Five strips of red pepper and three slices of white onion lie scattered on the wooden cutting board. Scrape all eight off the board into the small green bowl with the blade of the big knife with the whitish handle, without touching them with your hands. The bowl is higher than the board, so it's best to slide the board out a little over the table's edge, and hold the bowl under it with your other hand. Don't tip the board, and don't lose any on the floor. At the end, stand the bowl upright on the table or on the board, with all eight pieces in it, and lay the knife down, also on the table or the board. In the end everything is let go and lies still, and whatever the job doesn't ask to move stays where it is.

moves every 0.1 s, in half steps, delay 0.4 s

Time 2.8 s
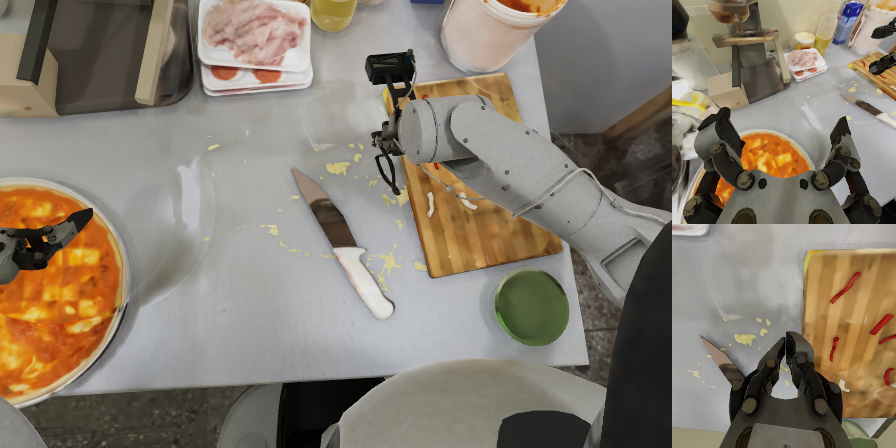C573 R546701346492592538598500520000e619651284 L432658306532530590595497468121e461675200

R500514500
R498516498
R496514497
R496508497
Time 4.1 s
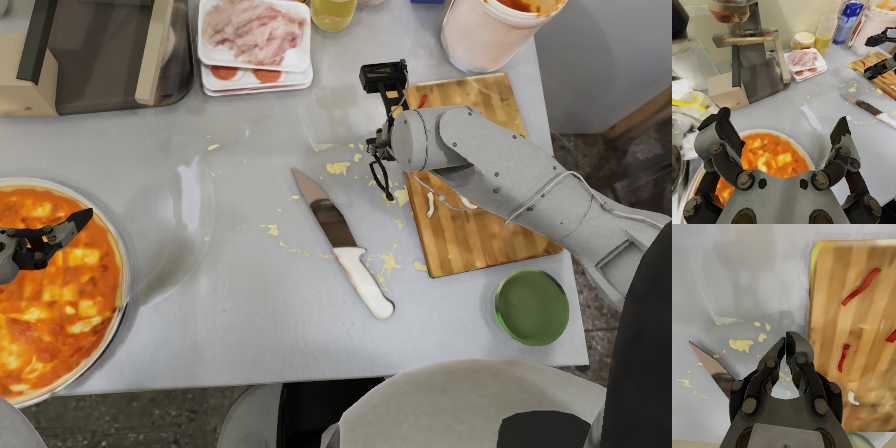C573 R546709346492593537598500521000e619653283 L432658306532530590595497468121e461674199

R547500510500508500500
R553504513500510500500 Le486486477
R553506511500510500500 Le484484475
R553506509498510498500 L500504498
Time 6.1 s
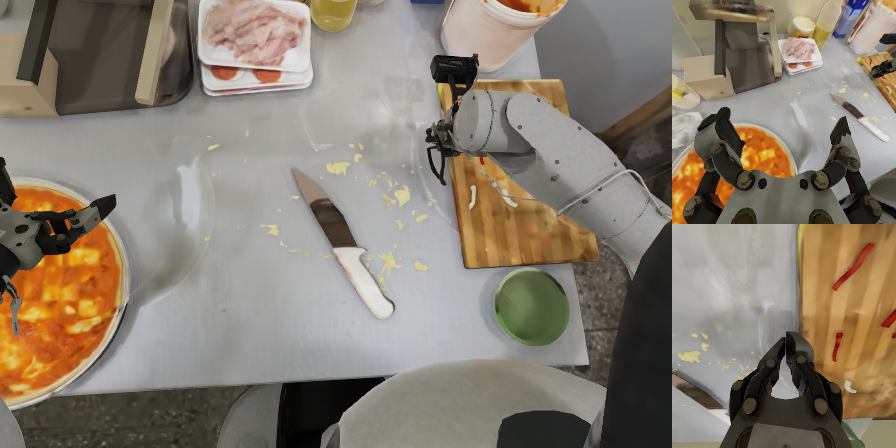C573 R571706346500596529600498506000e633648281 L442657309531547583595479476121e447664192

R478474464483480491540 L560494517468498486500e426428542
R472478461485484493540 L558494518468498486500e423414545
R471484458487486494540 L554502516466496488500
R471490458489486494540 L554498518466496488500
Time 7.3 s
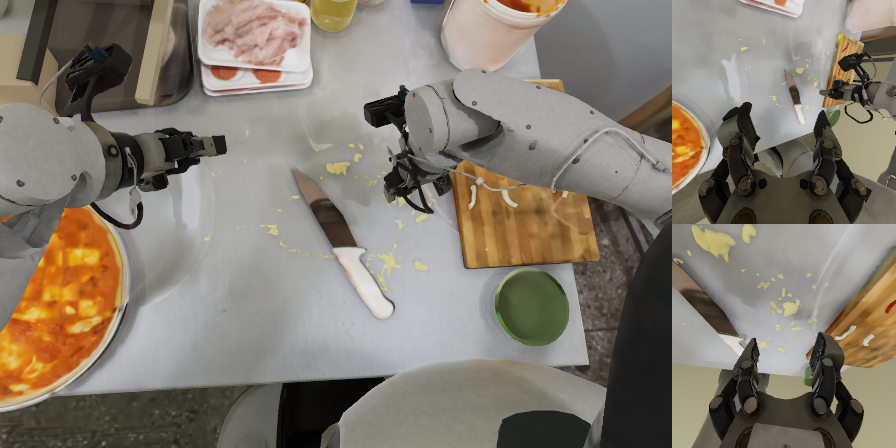C573 R553698318506600494592497538075e621625293 L477658317547581536582445518065e418628225

R466500451490490496500 L559492523468494484500e524490571
R464502451492492497500e460480505 L555494522468494486500
R479502472496496499500e475472504 L534494514481498491500
R485498481498494498500 L518498515484496497500
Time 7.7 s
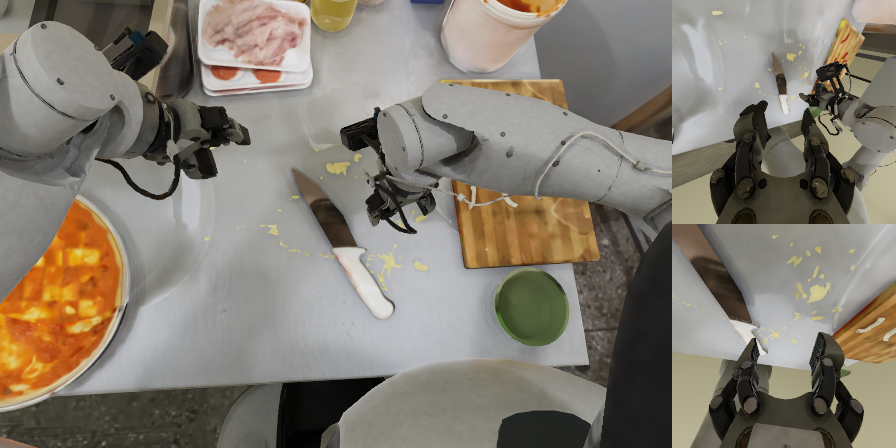C573 R546698309508599488590498544075e615621295 L490656320555581517574442535043e422629241

R484498477496494497500 L528498515479494492500
R479500470494494497500 L530500515481494493500
R487502483e480478500 L514500511490496498500
R490502486496498499500e482472501 L513500508490498498500
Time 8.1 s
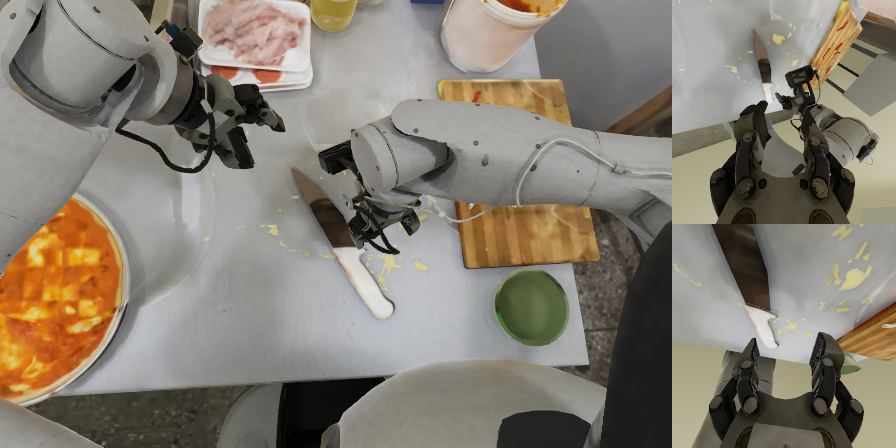C573 R541698302510598484588499547075e609619295 L499655322562578504568444547043e424622251

R493500493 L515498509489498496500
R492500488500496498500 L514500511490498496500
R492500488 L511500508492498497500
R492500488498496500500e482474499 L511500508494498499500
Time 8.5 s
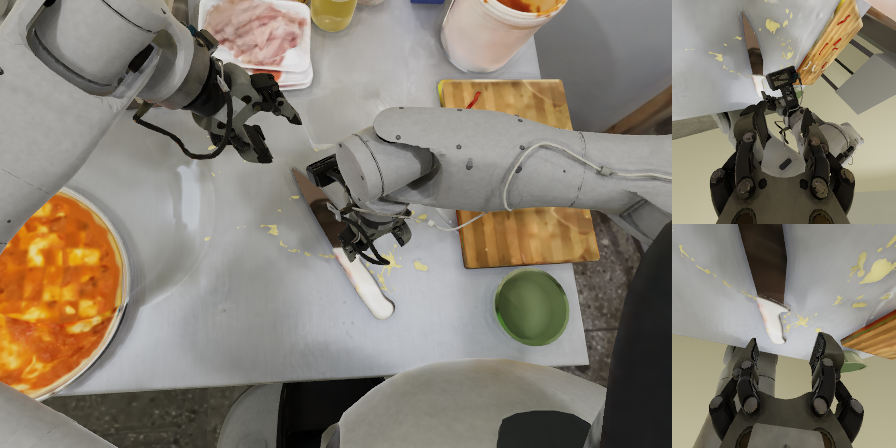C573 R538698297511598481587500549075e605617295 L503655324565576497565446554043e426616256

R492500488e480468499 L511500508494498499500
R496498497500498498500 L511500506494498497500
R495498495 L509500506492496497500
R497500495 L505502505e505484507
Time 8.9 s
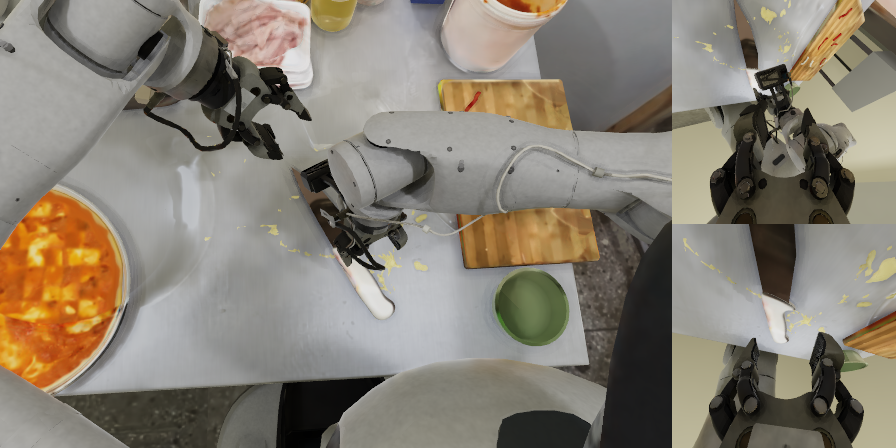C573 R536698294511597479586501551075e603614295 L506655325567573493563448558043e428614259

Re490486498 L499502506
Re492486499 L497500506
R501500504 L499500504
hold
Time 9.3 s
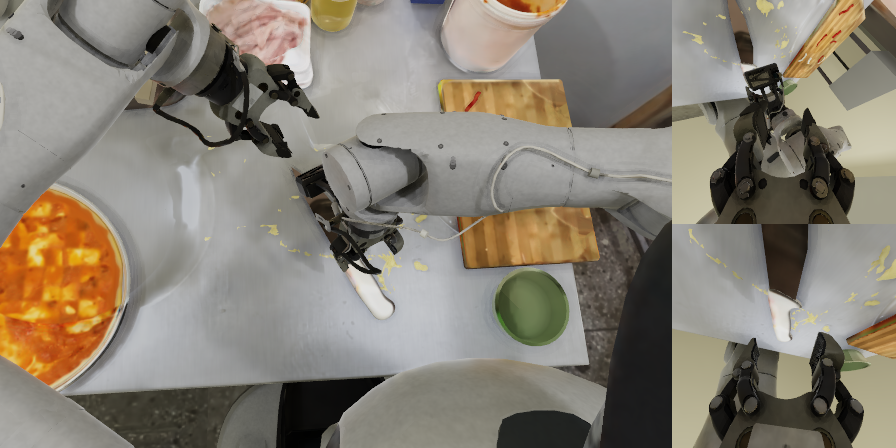C573 R535698293512597479586500552075e601611295 L509655325569571490561450562043e429612260

hold
hold
hold
hold
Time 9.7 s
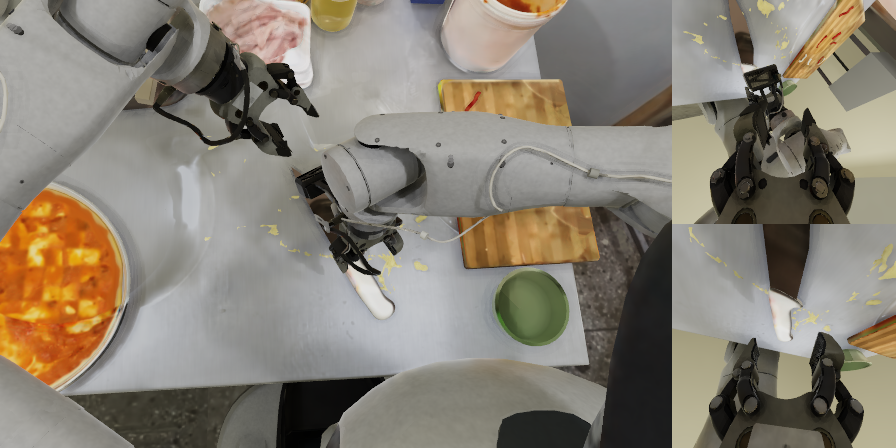C573 R535698293512597479586500552075e600610295 L508655326569572490561450562043e429611261

hold
R507518495
R514536490
R517550485
R513552486e494516499
R508546487e490508498
R510536492
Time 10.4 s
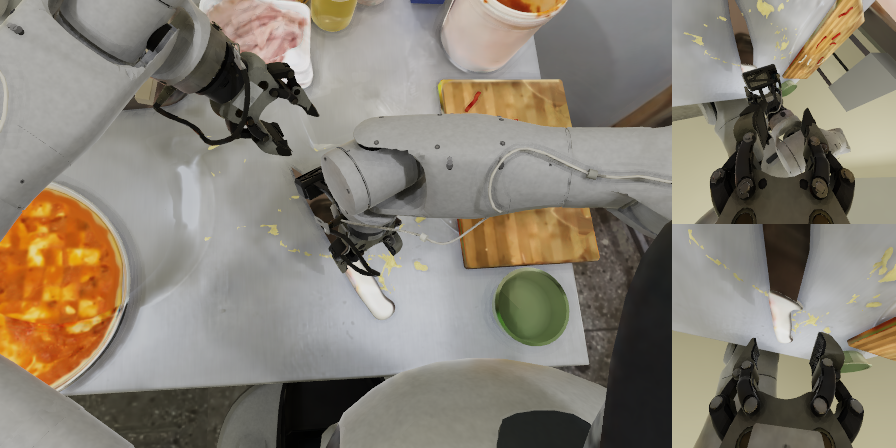C573 R536701293512597480585500552075e600611295 L508655326569572491561450562043e429611261

R505528493
R504526490
R503514494500500498460
R501506496500500498460e494496499
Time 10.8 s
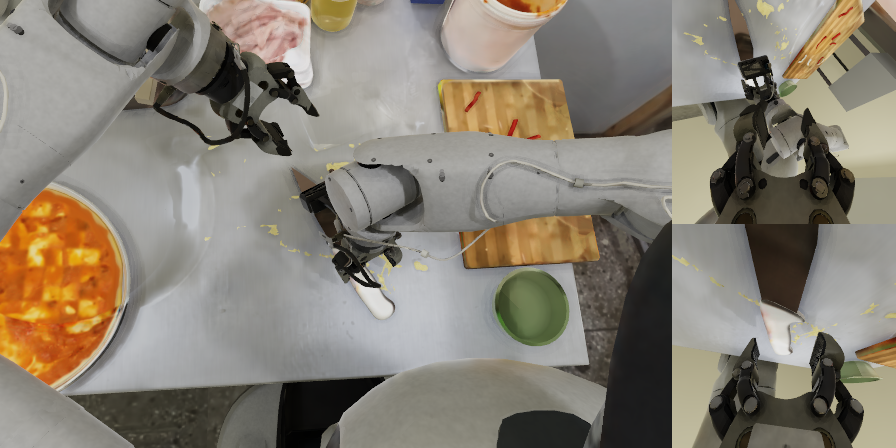C573 R538710291512597480586500552075e600614295 L508655326569572491561450562043e429611261

R500502500500500500460
R502500502500498500460
R502500502500500500460
R502500502500500500460
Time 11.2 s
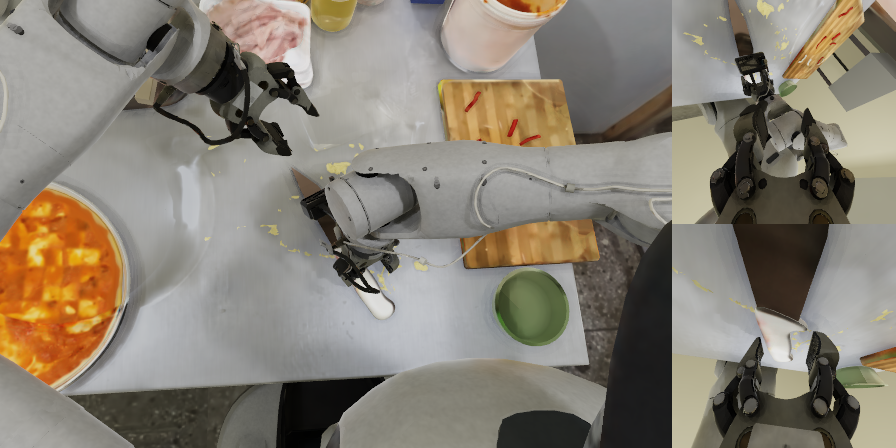C573 R538713289513597479586500552049e600616295 L508655326569572491561450562043e429611261

R500484500
R500470500
R498430502
R498400502
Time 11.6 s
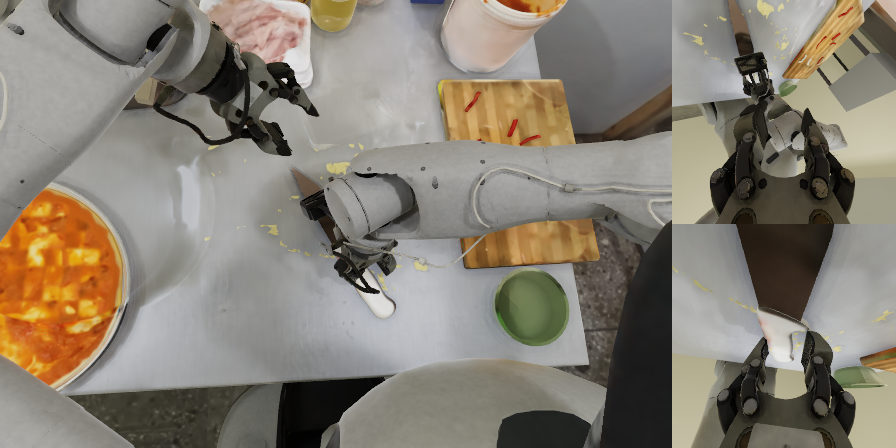C573 R538713290513597479585500552049e599614295 L508655326569572491561450562043e429611261

R497428506
R499474506e501472496
Re496490497
hold
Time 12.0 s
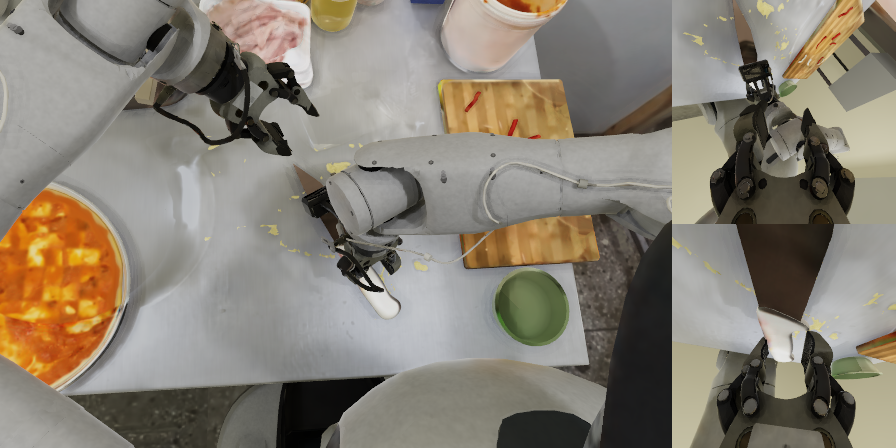C573 R538701289513597479585500552049e600610295 L508655326569572491561450562043e429611261

hold
hold
hold
hold
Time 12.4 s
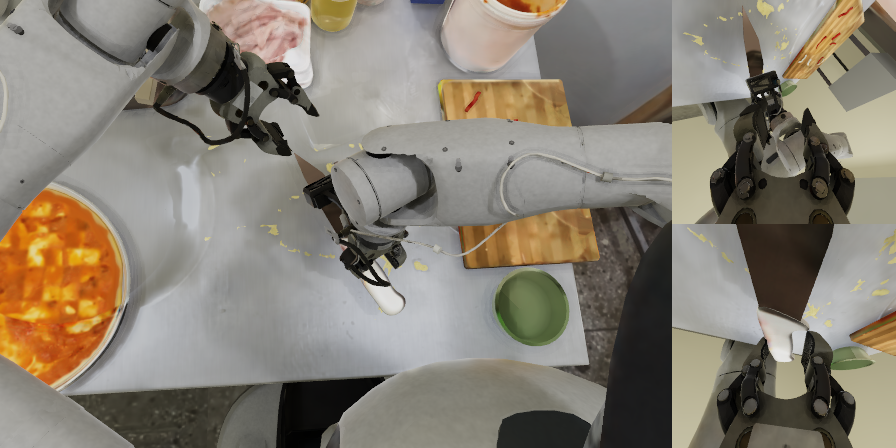C573 R538698290512597479585500552049e602605294 L508655326569572491561450562043e429611261

R511488506496510511490 L519500485510506502500
R524478516492520523490 L539502472518512503500
R534472526491528529490 L550502460520514503500
R534472524489530529490 L548504460520512503500
R534472524489528529490e603502481 L548502460520514501500e493486491
R534474526489528529490e596500474 L548502460520514501500e495480493
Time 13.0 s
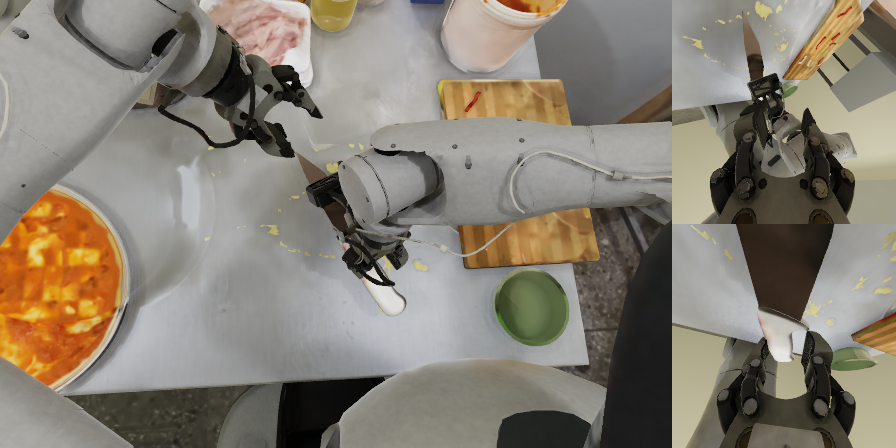C573 R540696291504597477588508547049e609605294 L512655324568573493564447556043e429611260

R538474529491528527490 L543504461519512505500
R536474529491528527490 L545504461520514503500
R534472526491528529490 L549502462522514504500
R534472526491528529490 L550504460522514504500
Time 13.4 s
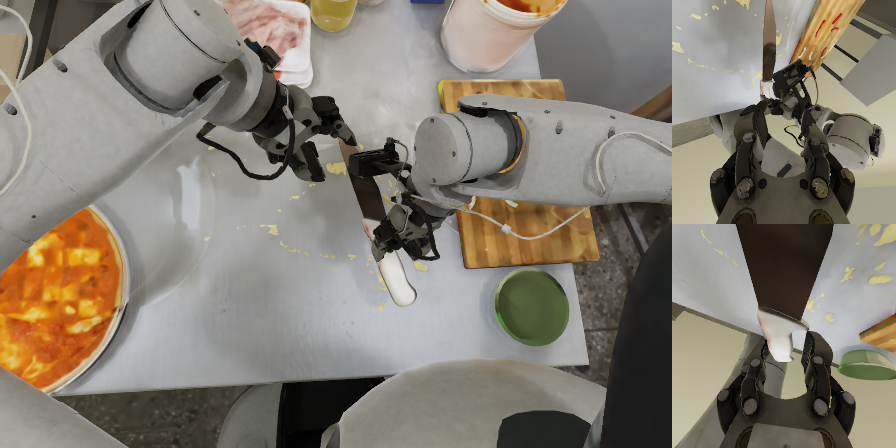C573 R545690295480593470591529529049e630607291 L522656317566575498569441542043e428611259

R536474525489528529490 L550502458520514503500e507484509
R536474525489528527490 L550504460520514503500e508480512
R536474527489530527490 L548504460520514503500
R534472526491528529490 L548504458520514503500
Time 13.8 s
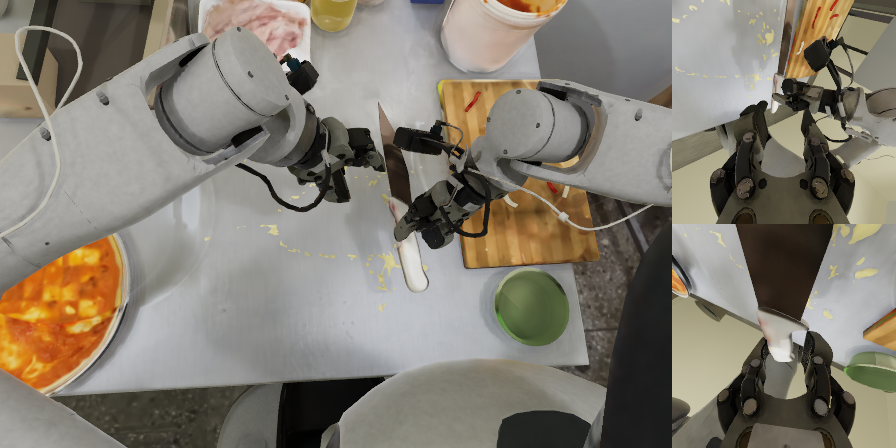C573 R551685300456585471587548510049e646611284 L532656310564577504574438526043e428610259

R534476524492526525490 L545504463518514503500
R531482522492522521490 L538504466516512503500
R524484516493518517490 L531502475514508502500e514478515
R514492511496512510490 L517502483506506503500e508470510
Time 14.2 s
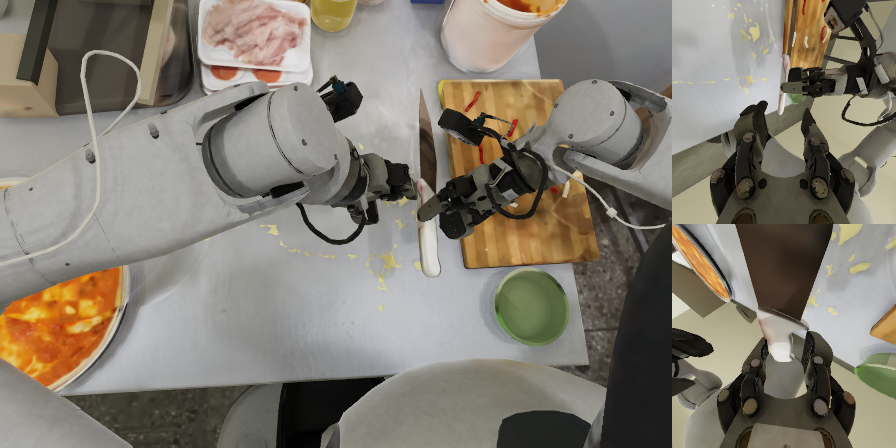C573 R557679304435572475576565491049e658615274 L541657303563577510576436510043e430608261

R512494510499510508490 L512502488506506503500
R511492508496508510490 L514502488508504501500
R513492508497508508490 L515502486508504501500
R511494508497508506490 L511502486504504501500e509478506
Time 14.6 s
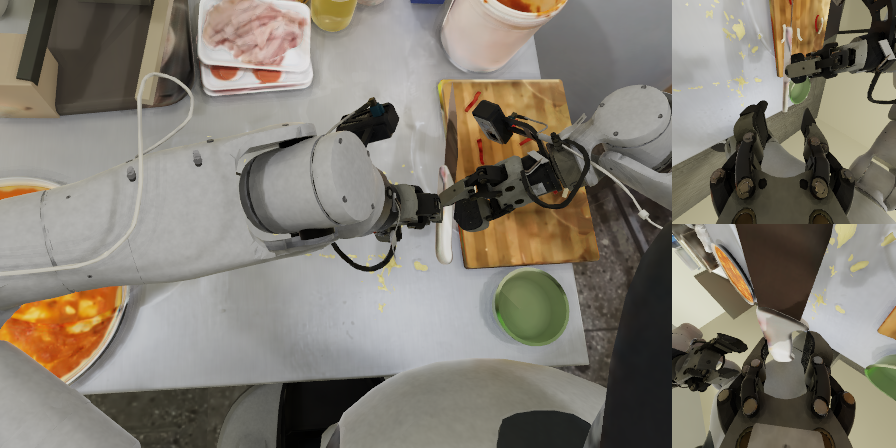C573 R561676307425563480566572479049e665617267 L548657298562577513578437500043e432607264

R511494508499508506490 L510502490504504501500e509472506
R509494508499506508490 L508502491506504503500
R509494508497506508490 L510502490
R509496508497506506490 L510502490504502503500
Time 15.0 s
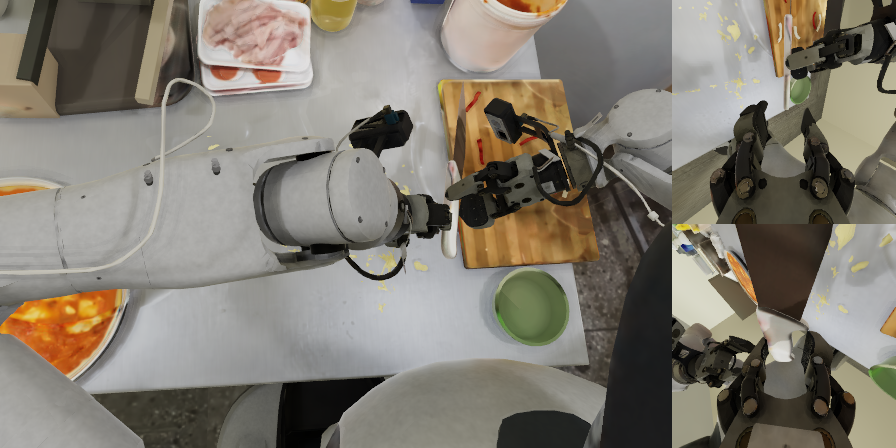C573 R563674308421558483561575475049e666618265 L551658296563576515578437496043e434604266

R507498505 L505500493
R504498503 L501500494e502486498
Le500486498
hold
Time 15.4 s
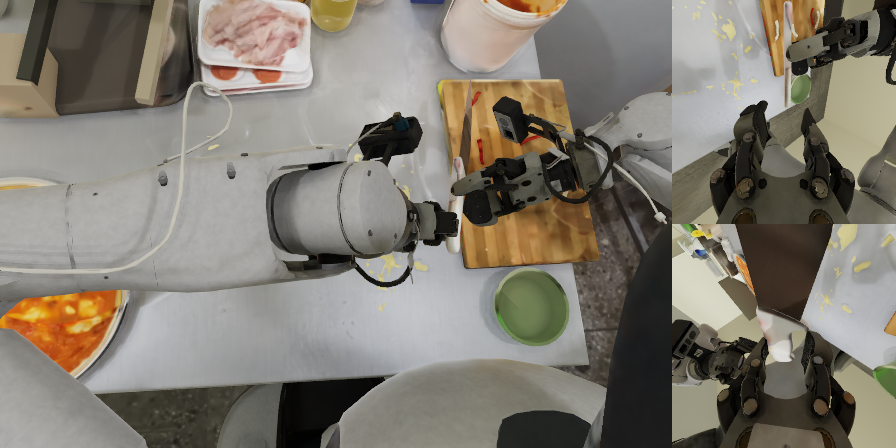C573 R564673309418554485556578472049e668618263 L552658295562577516578438493043e435601267

hold
hold
hold
hold
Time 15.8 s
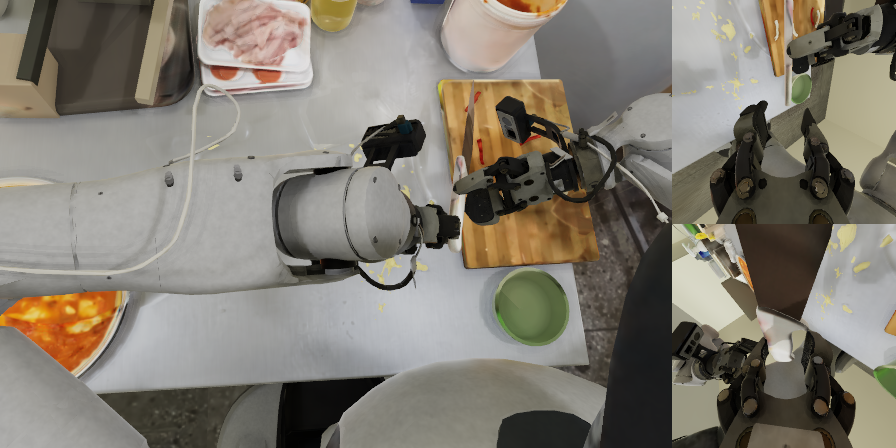C573 R565673309417554485556578471049e668618262 L552658294562577517579439492043e437600268

hold
L515514509
L529530517
L536544514
L537548510
L529540507
L523532506e527504519
L513518504498500498460e514496511
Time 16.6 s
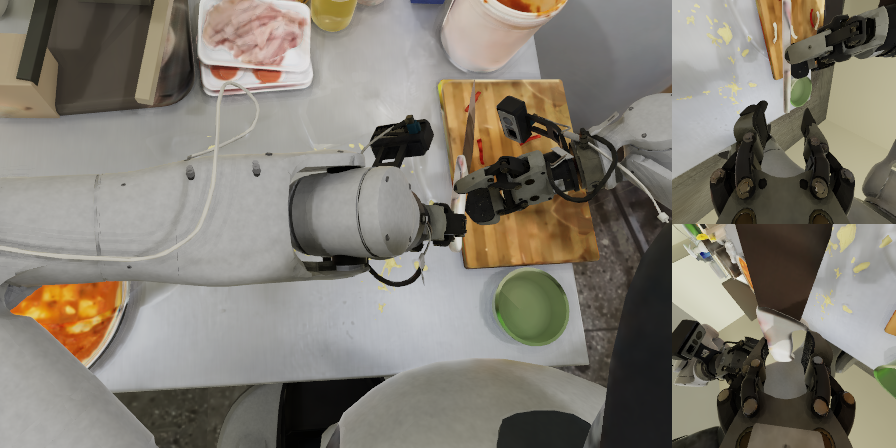C573 R565673310417554485556578471049e668618262 L557662297562577517579439491043e440601272

L502508502500500500460
L497502504500500500471
L498502502500500500489
L498502502500498500489
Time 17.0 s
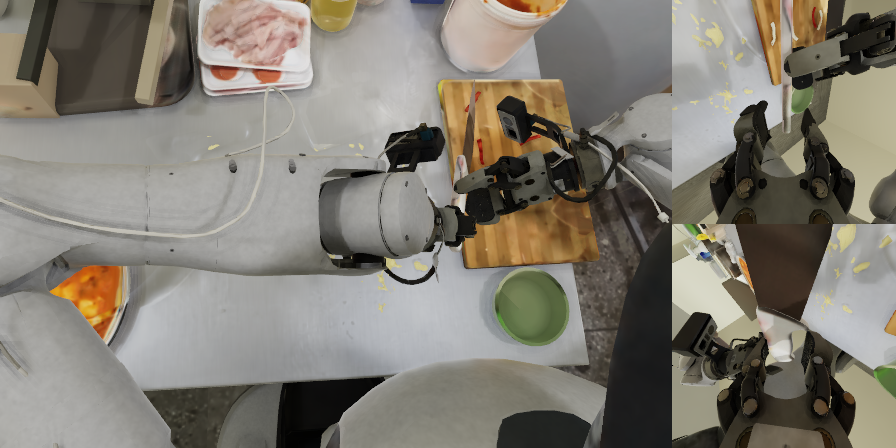C573 R565673310417554485556578471049e668618262 L562669297562577516578438492030e445604276

L498502502500498500489
R500500500500500500526
R500502500500500500526
R500502500500500500523
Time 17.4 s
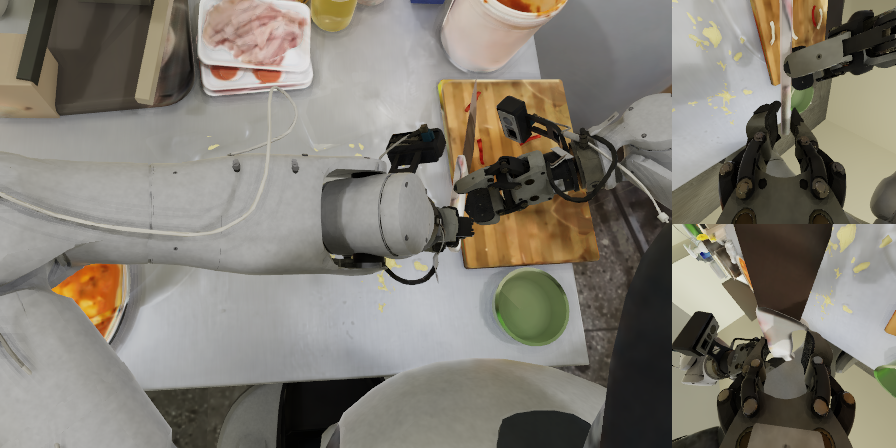C573 R565673310417554485556578471049e668619262 L562669297562576516578438491012e446603276

R502502500500500500506
hold
hold
hold
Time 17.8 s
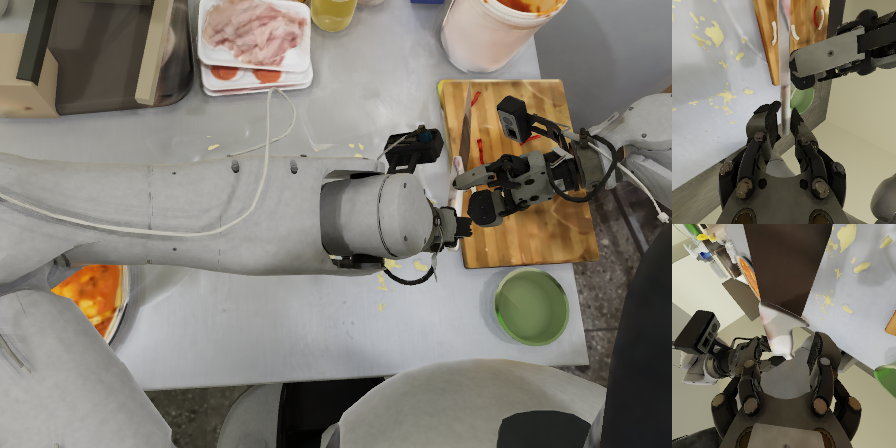C573 R565673310417554485556578471073e668618262 L562669297562577516578438492012e445603276

R512494502
R524486504
R539474509
R549468511
R554478503511500496500
R556492494518496491500 Le506484501
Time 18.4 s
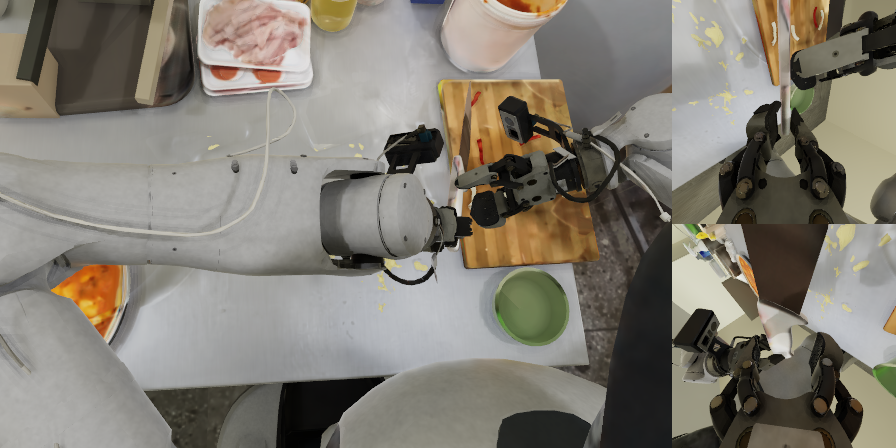C573 R567672310417554485556578471074e669618261 L562669298562577517578438492012e445603276

R552506481522492488500 Le506482501
R549518476527490486500
R548522470529490487500
R546522467527490486500
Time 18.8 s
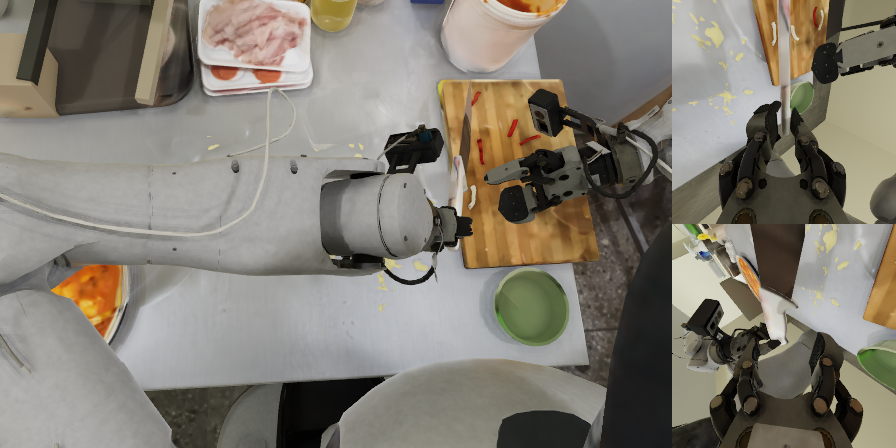C573 R577668309419557487559577477074e672617254 L562669298563576517578438492012e446603276

R546522467527490486500
R546522469527490486500
R546522469527490486466
R546522469527490486466
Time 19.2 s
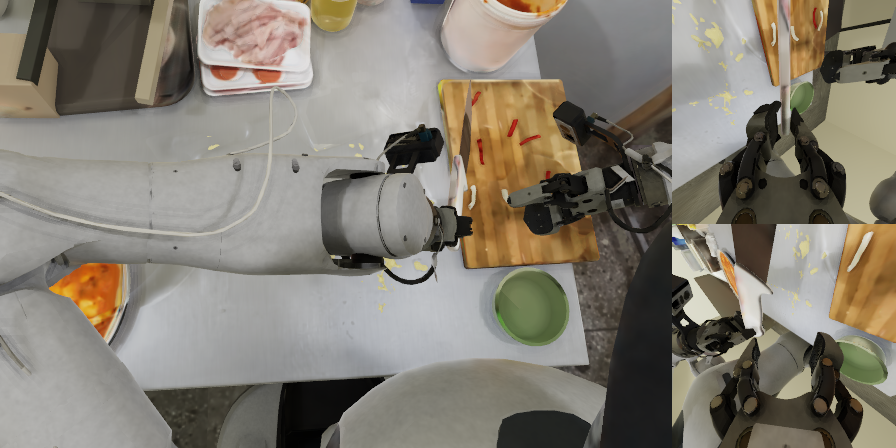C573 R587673304427568493568573497074e676616244 L562669298562576517578438492012e446601276

R546522469527490486478
R546522467527490486495
R546522467527490486500 Le504488501
R546524467527492486500 Le504488501
